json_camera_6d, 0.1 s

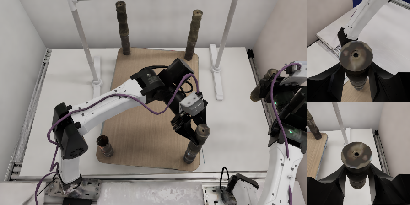R 385 -72 765, 4 -78 62, 100 5 0, 36. L 138 99 670, 65 74 -19, -75 56 -35, 37. Camera 961, 1 -50 -87
{"right": {"position": [0.385, -0.072, 0.765], "rotation": [0.034, -0.624, -0.781, 0.999, 0.053, 0.000], "gripper": 0.036}, "left": {"position": [0.138, 0.099, 0.670], "rotation": [0.151, -0.365, -0.919, -0.749, 0.565, -0.347], "gripper": 0.037}}

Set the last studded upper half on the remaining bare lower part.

{"right": {"position": [0.385, -0.072, 0.765], "rotation": [0.034, -0.625, -0.780, 0.999, 0.054, 0.001], "gripper": 0.000}, "left": {"position": [0.135, 0.098, 0.662], "rotation": [0.122, -0.401, -0.908, -0.772, 0.536, -0.341], "gripper": 0.029}}
